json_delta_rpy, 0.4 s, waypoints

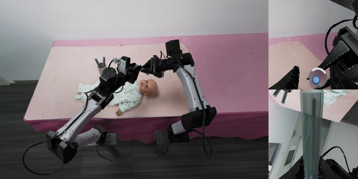R 287 -40 343, 21 83 -51, -96 7 -29, 18. L 280 -7 380, 71 -71 -6, -66 -68 31, 39. Camera -186 21 941, 51 -2 -86, -4 -100 0

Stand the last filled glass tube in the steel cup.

{"right": {"rotation": {"roll": 0.0, "pitch": -0.1, "yaw": 0.0}, "grip": 0.12}, "left": {"position": {"x": -2.3, "y": -2.0, "z": 0.6}, "grip": 0.22}}
